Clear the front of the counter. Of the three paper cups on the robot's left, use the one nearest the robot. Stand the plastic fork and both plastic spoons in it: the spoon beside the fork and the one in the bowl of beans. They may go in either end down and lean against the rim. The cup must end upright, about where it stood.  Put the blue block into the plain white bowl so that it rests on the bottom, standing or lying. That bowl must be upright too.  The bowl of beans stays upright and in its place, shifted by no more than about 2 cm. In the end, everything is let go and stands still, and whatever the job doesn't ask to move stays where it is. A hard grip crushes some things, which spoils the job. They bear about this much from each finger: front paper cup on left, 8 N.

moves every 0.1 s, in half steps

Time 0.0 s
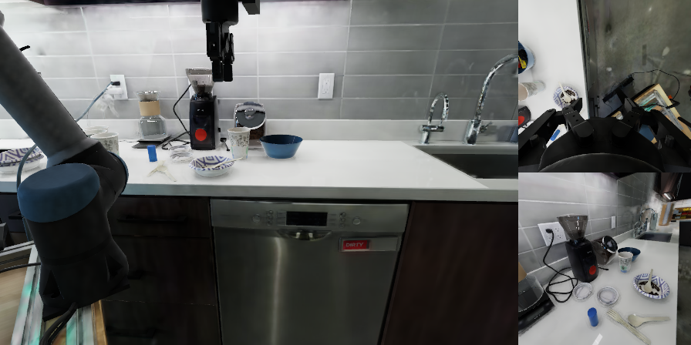C520 R481501406500600499490499401085

R495510511501488498500
R488520521503476499500
R477536540506458499492
R473544549507448497492
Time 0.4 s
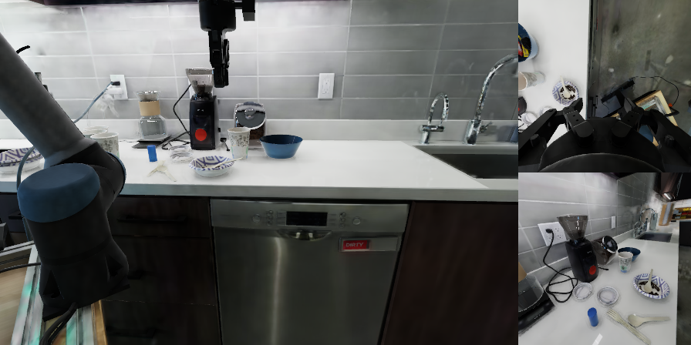C520 R479504410501600501507501400080

R466554559508440496488
R464556558508438496495
R460556557508436496490
R460556555508436496495
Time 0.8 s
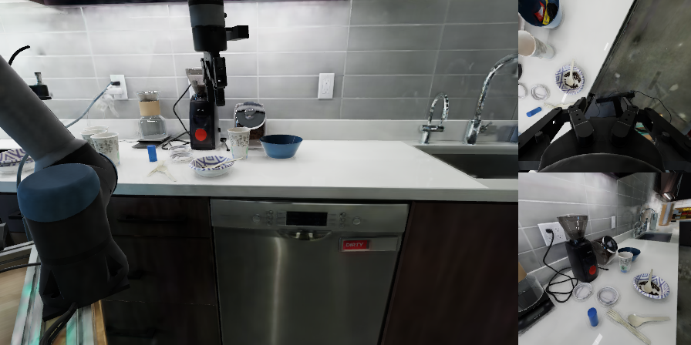C520 R474513419503600506539505408071

R456558552507436497490
R455560551507436497495
R451560549507436497489
R449560545509436497494
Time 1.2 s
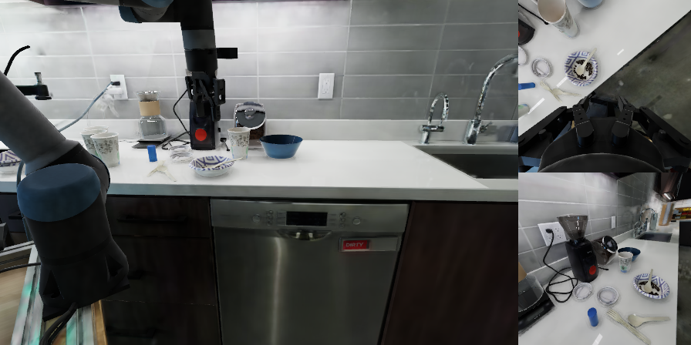C520 R466524430501599512576507435058

R446560543508436498490
R444560539509436497494
R440558534508436496490
R437560527508436496495
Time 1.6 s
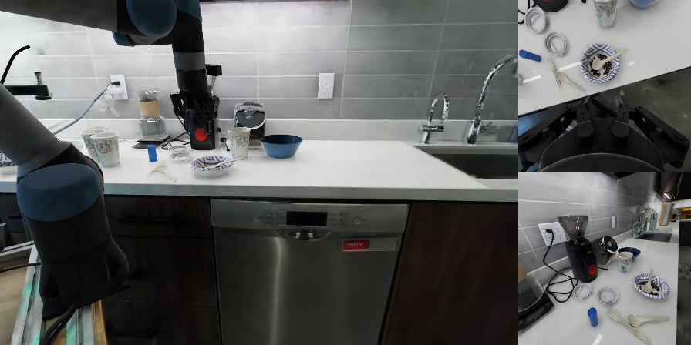C520 R456534437498598518595508470047

R435558523507436497490
R433558519507436497495
R431558518507436497490
R433560516508436496494
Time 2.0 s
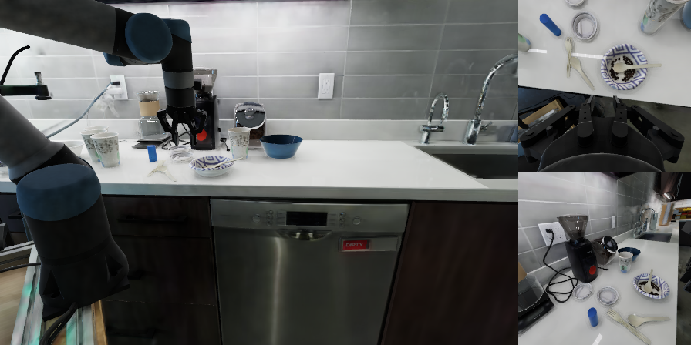C520 R446542440493598520600506505039

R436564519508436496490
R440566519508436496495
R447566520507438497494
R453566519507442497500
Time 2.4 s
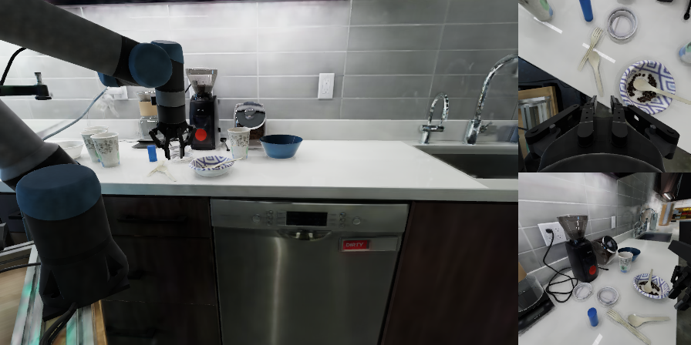C520 R435555444487597521588501547028

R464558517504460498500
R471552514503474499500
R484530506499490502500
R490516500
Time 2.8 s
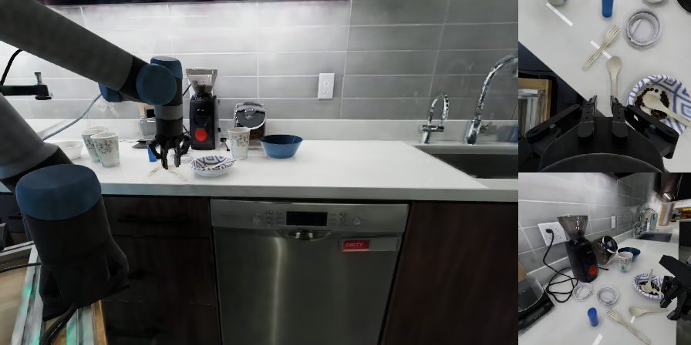C520 R431562447485597521580500560028

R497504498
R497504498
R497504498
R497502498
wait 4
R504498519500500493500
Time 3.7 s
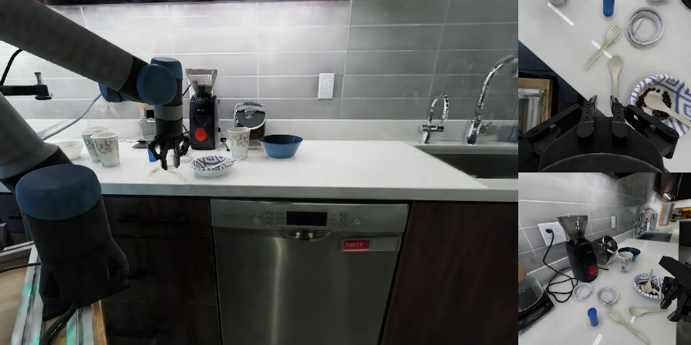C520 R431562447485597520580500560028

R507494539499500484500
R509492550498500479494
R510490546496500481494
R508494527498500489495
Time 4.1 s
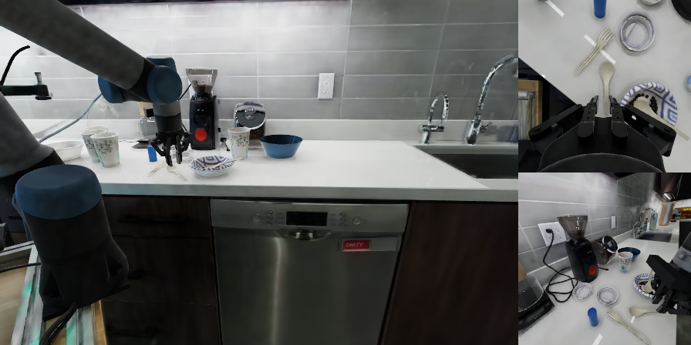C520 R432561453494598519579493561022

R505496513
hold
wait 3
R500512507
R496526512
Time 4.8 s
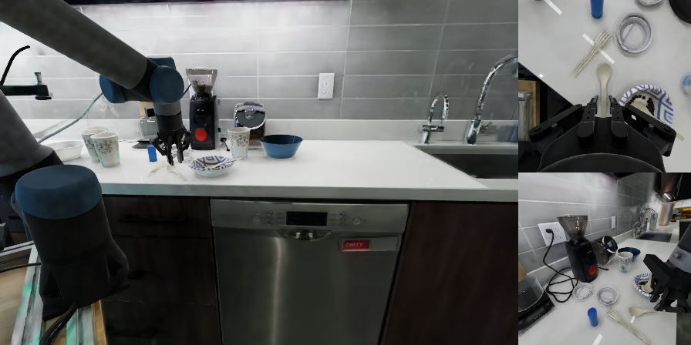C520 R432562455496598518579492561022

R495536514
R495538511
R497532505
R497526501
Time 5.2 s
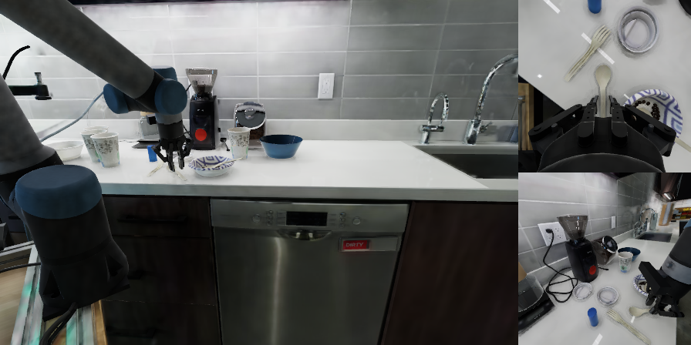C520 R432568457496598519579492560022

R497514498
R497508498
R497504498
R499502497
R498502499
hold
R498502499
hold
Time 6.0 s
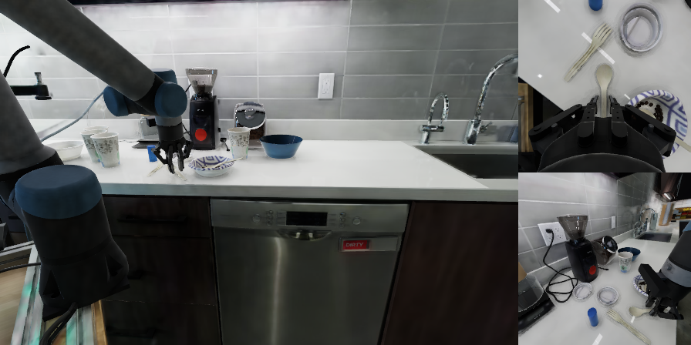C520 R431569457496598518579492561022

R500502500
R502502501
hold
R500504500
hold
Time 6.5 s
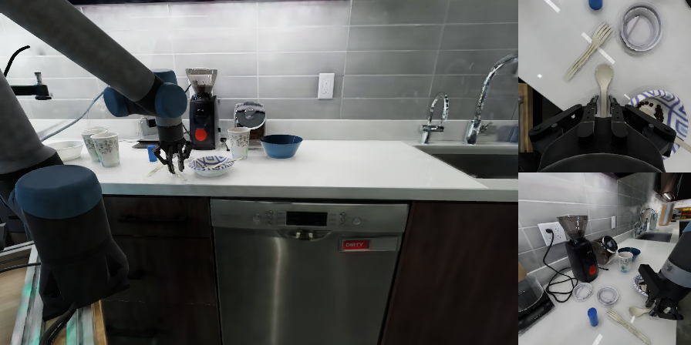C520 R431570457496598518579492561022

R500504500
hold
R500504500
R500504500
R500506500
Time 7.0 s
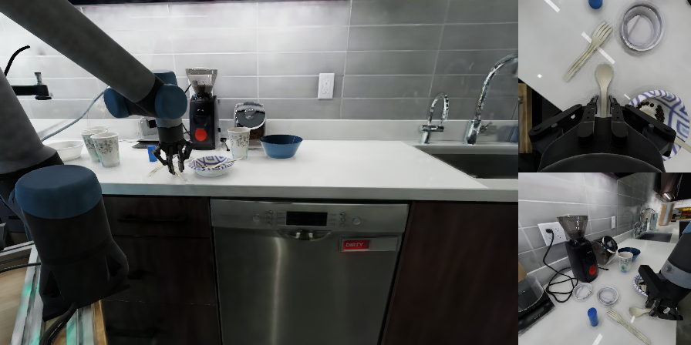C520 R431570457496598518579492561022

R500504500
R501504498
R501504498
hold
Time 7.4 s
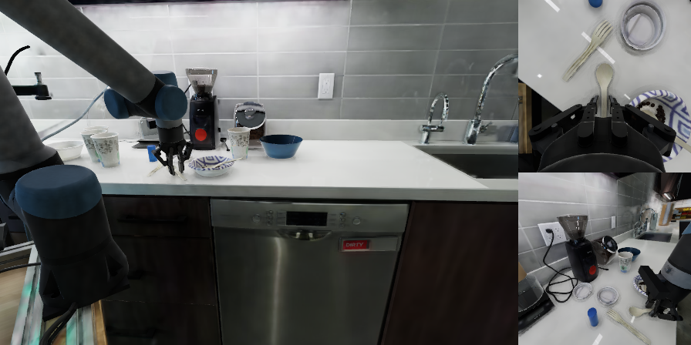C520 R432571457496598518579492561022

R500504500
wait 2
R500500500
hold
R498498499
hold
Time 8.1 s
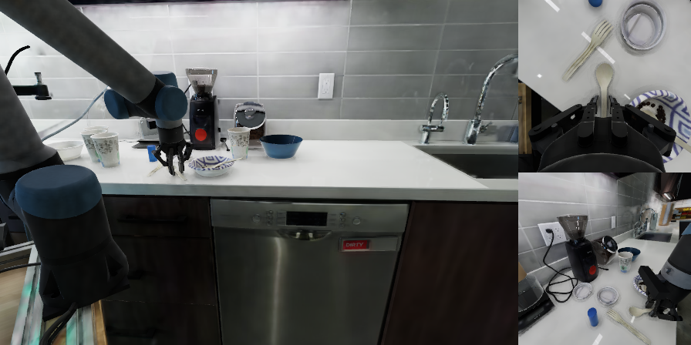C520 R432571457496598518579492561022

hold
R500498500
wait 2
R501498503500500500478
R501498503500500500478
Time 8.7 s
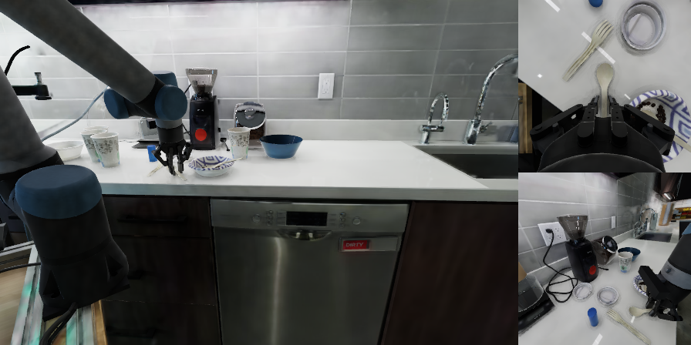C520 R432571457496598518579492561015

R501498503500500500481
R500500500500500500490
R500500500500500500490
R500500500500500500490
R491480499494506501490
R480462498489510502490
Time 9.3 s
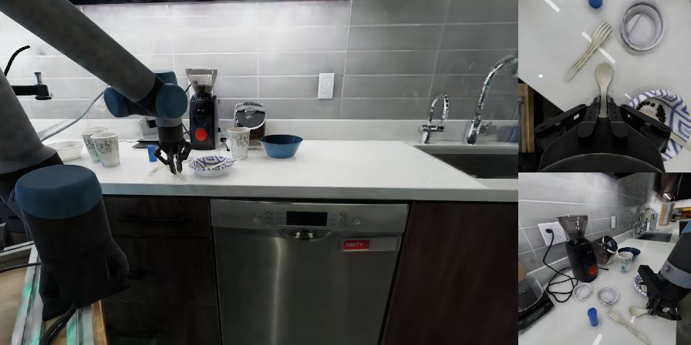C520 R431569457496599516580494559010

R465438498478524504490
R455430495468532507490
R445420498460540509490
R438418501457540509490
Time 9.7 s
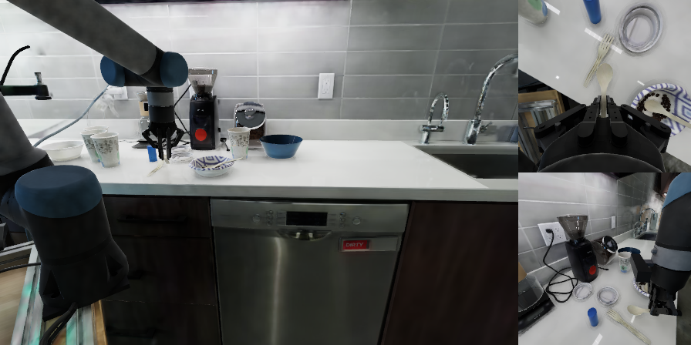C520 R422556456493600497590508542010

R431422508458542508490
R427424510458542508490
R424430515457544509490
R423432517457542509490
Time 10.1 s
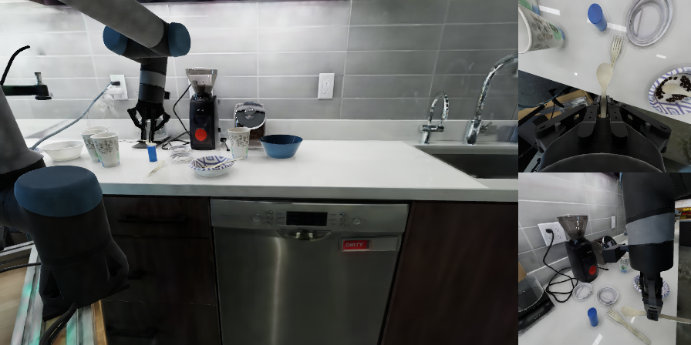C520 R411544458485596476597519517010

R419440522457542509490
R417444525457542509490
R418448531457544509490
R419448532457544509490
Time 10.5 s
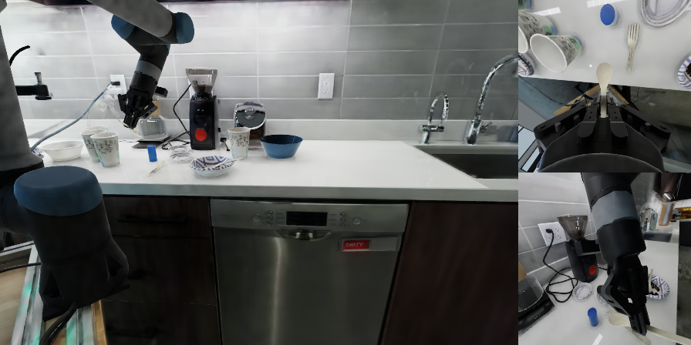C520 R395532462469584456595525480010

R420452535457542509490
R419454536456542511490
R420462542459542510490
R422466543457542509490
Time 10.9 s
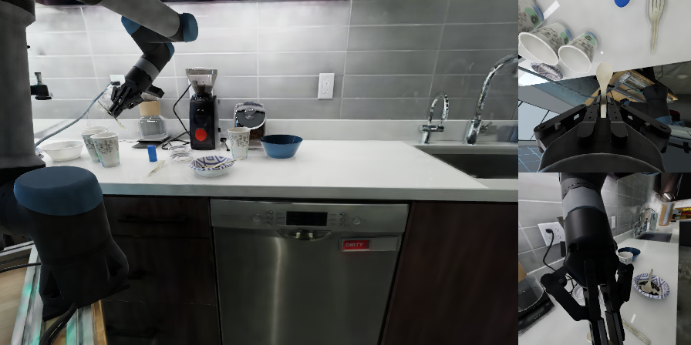C520 R380523469451568446584521450010

R422474546457542509490
R424478547457542509490
R429488546460542509490
R435494545460538509490
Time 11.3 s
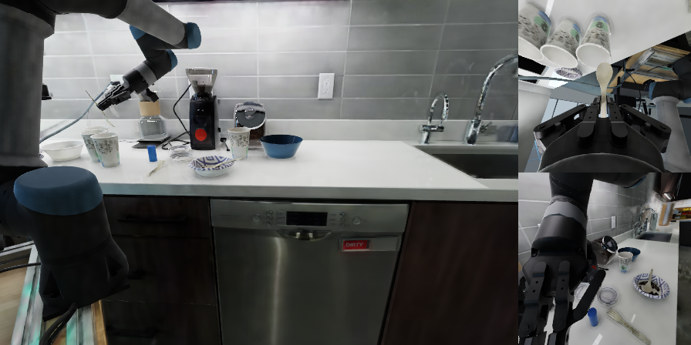C520 R367519477433551446566509426010

R449500535468530507490
R462502527477522506490
R481504514489512502490
R491504506494506501490
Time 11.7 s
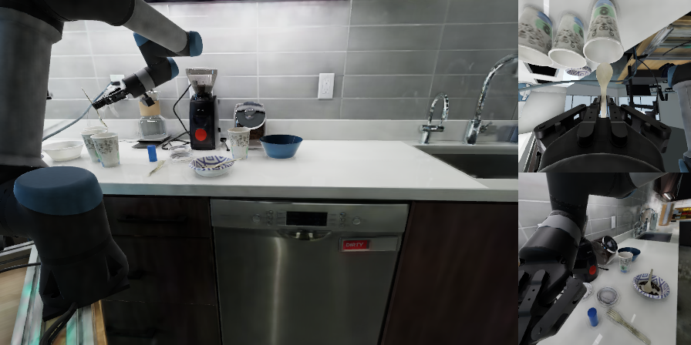C520 R361519481425542449556500417010

R497504501
R498504499
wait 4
R500520500
R499540502
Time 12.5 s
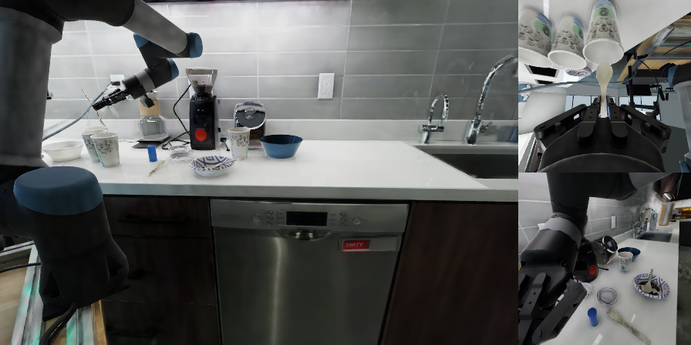C520 R361521481424541449556500417010

R499570502
R499586502
R500592500
R500586500
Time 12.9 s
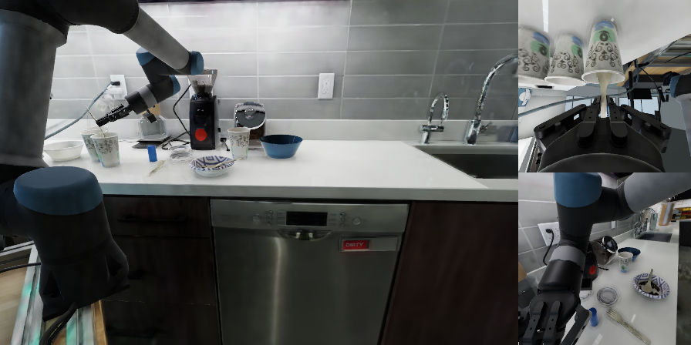C520 R361536481424542449556500417010

R500564500
R500550500
R502524501499500502517
R500514500499500502517
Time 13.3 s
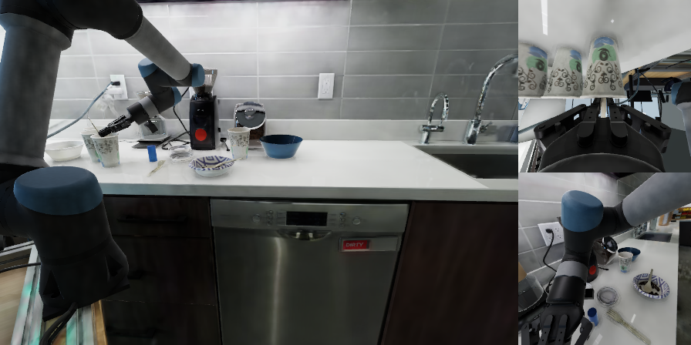C520 R361543481424541449556500417016

R500502500500500500517
R502502501500500500507
hold
hold
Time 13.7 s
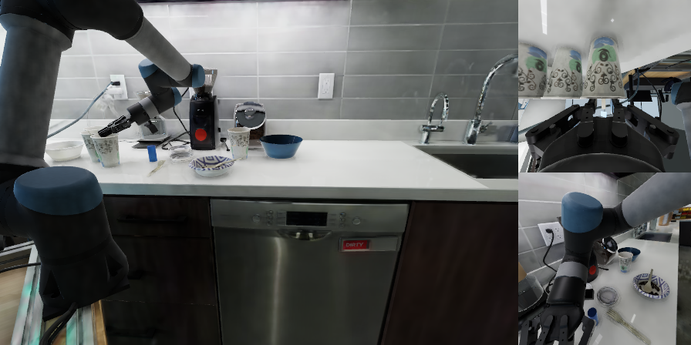C520 R361544481424541449556500417028

hold
hold
R510484507505496496500
R521468512509494494500
R541458511525484485500
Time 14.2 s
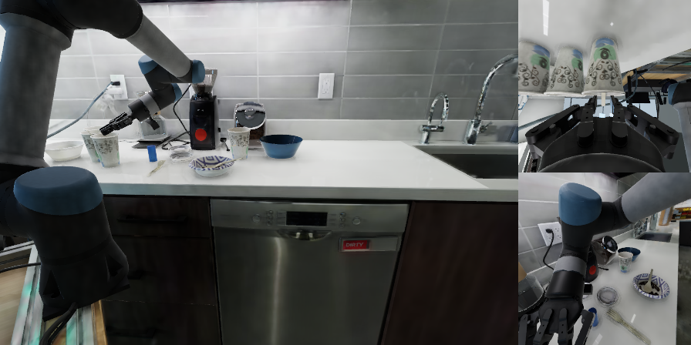C520 R363541483427545449558502419028

R554460503536478479500
R567478488548472473500
R572496474548472473500
R571516464550470474500
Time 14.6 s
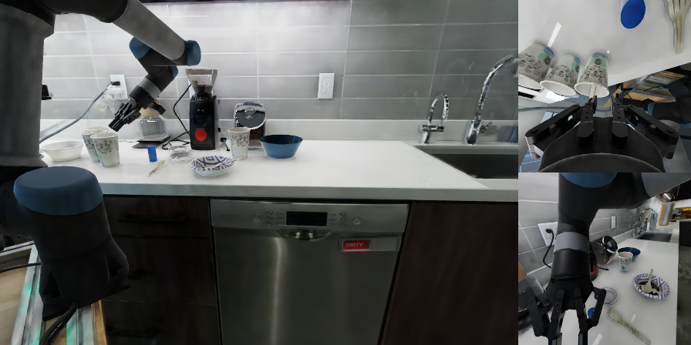C520 R374538480444569453572512432028

R569524460550470474500
R567528459550470474500
R567528459548472473500
R566528461548472473500
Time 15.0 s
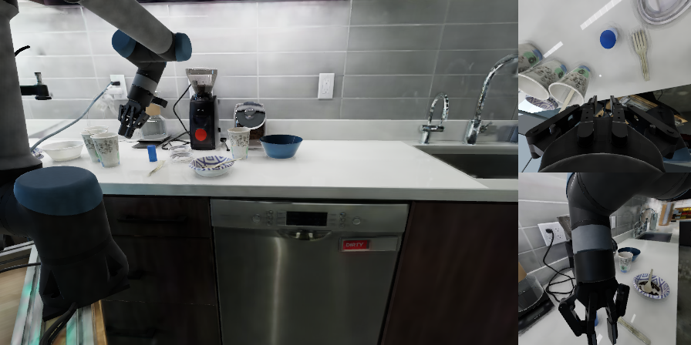C520 R386544473465588469586517451028

R565528460548470473500
R566530461548470473500
R566532461548470473500
R564538464550472474500
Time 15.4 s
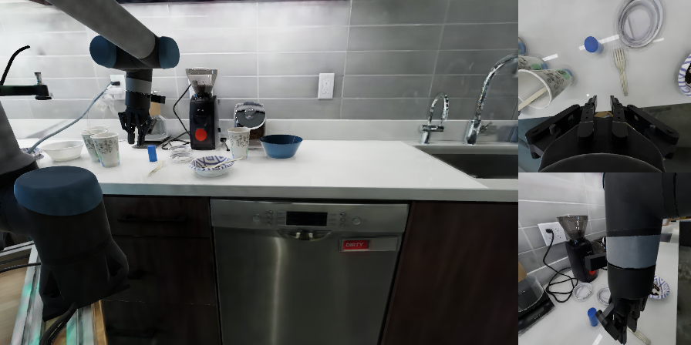C520 R397549467482598490594514470028

R560542466551470472500
R551546472547472474500
R545548478543474474500
R535544485529482483500
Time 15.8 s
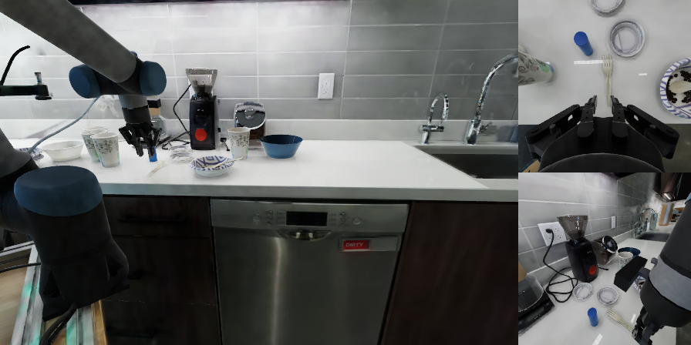C520 R406557462498598518599504490028

R528542488518488488500
R515524493508496496500
R506512495
hold
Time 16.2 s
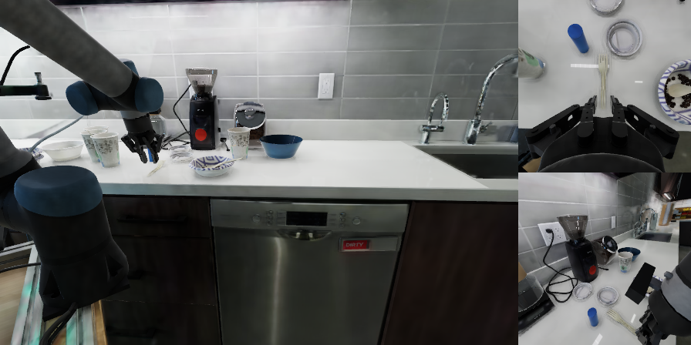C520 R409562461502597526600500495028

hold
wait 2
R499512512
R500522524
R498534530
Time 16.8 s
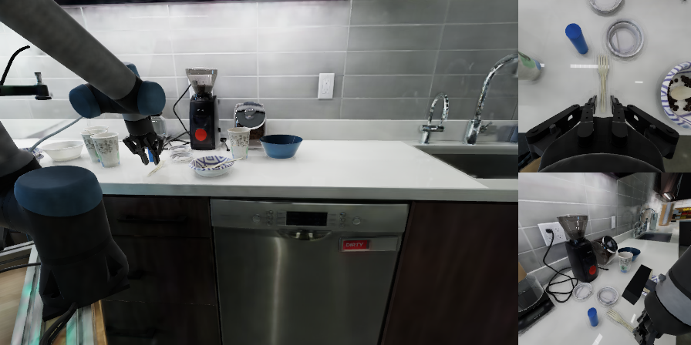C520 R410565463502597526600500495028

R498536528500502500500
R497532518
R499526509
R499514502
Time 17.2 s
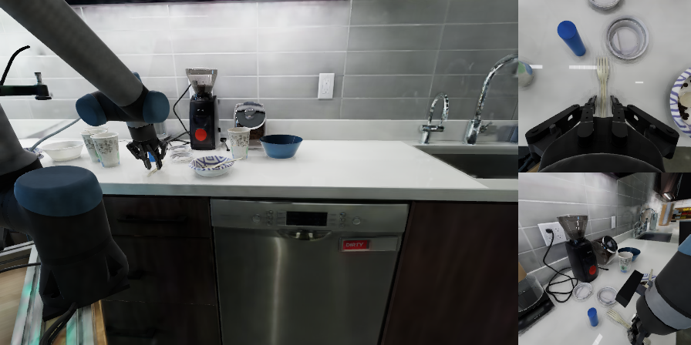C520 R410570466502596526600500494028

R498508499
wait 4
R499502502
hold
R500504500
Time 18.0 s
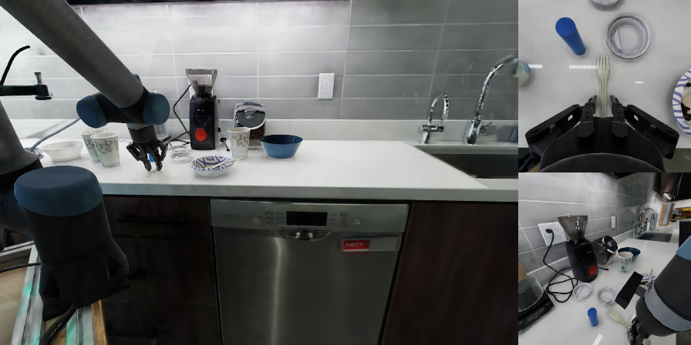C520 R409571466502597526600500494028

hold
R500502500
R500502500
R500504500
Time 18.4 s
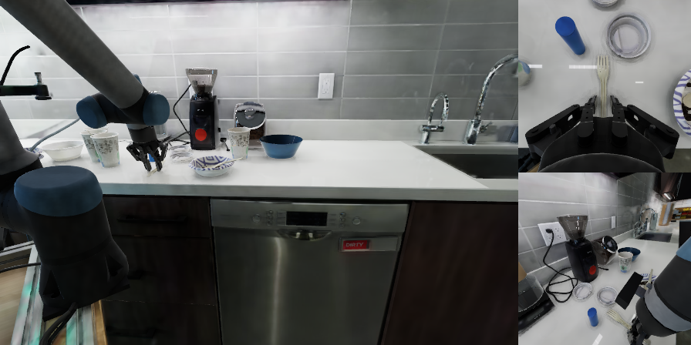C520 R409571466502596526600500494028

hold
R500504500
R500500500
hold
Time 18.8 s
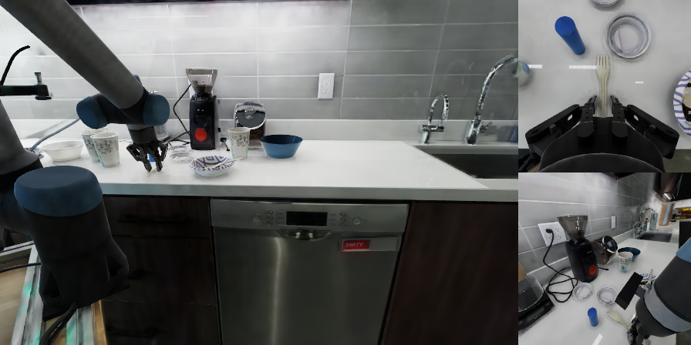C520 R409571466502596526600500494028

hold
hold
R502502501
R500500500
hold
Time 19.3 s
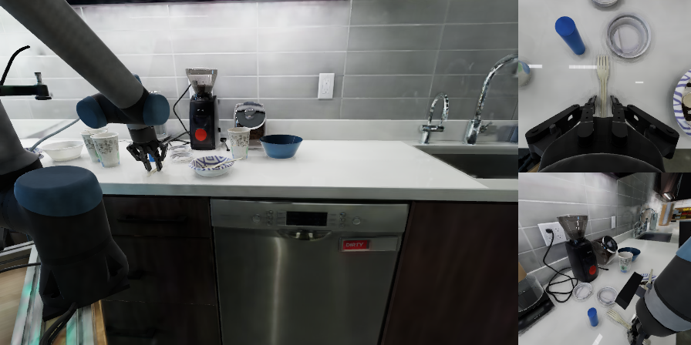C520 R409571466502596526600500494028

hold
hold
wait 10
R500500500500500500472
R500500500500500500472
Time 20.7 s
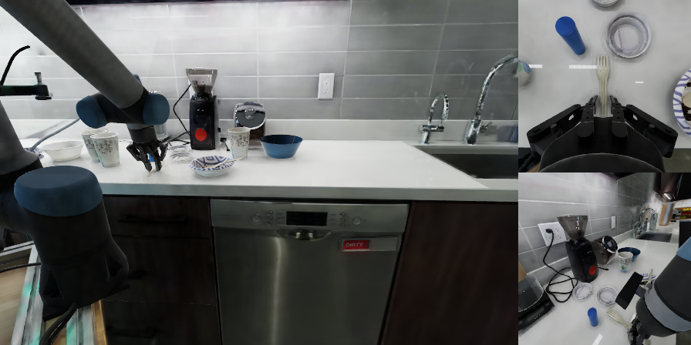C520 R409571466502597526600500494025

R500500500500500500475
R500500500500500500489
R500500500500500500488
R500500500500500500488
R490478500495504504490
R480456501488508506490
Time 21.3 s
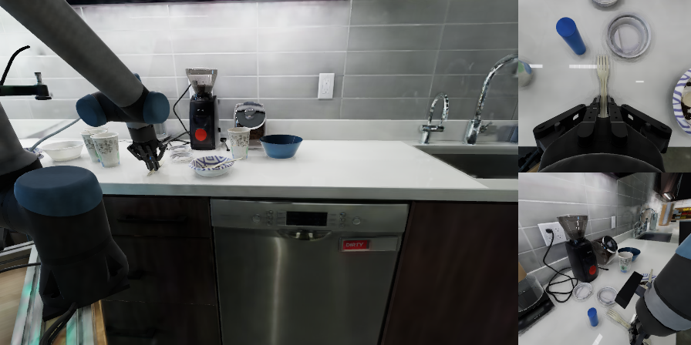C520 R409569466501597524600501493012

R462420503475516512490
R452404503464520517490
R441388508456526521490
R436388512452528523490
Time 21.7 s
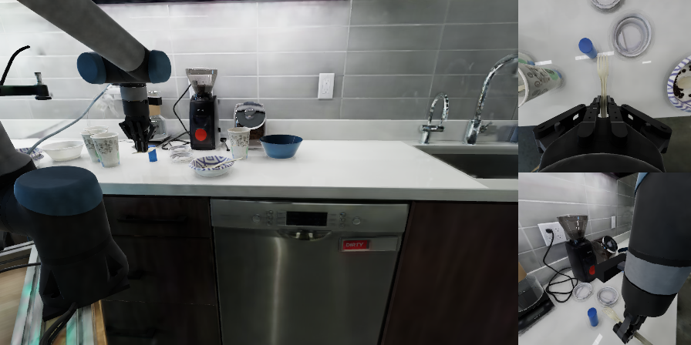C520 R400552466492600502597508479012

R431392515452528523490
R429396519452528523490
R426406522452528523490
R424410525452528523490
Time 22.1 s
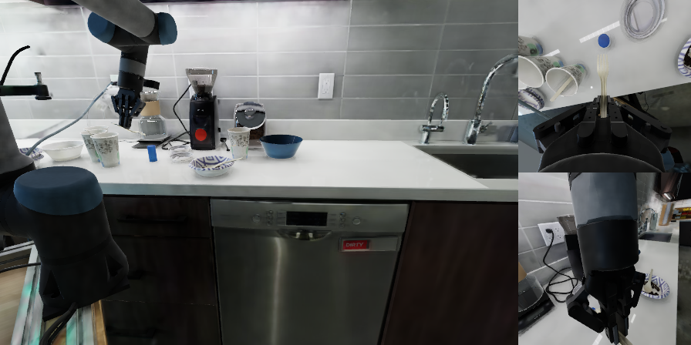C520 R387532470476594476590512458012

R423422527451528525490
R422428528452528523490
R421442530451528525490
R419452532452528523490
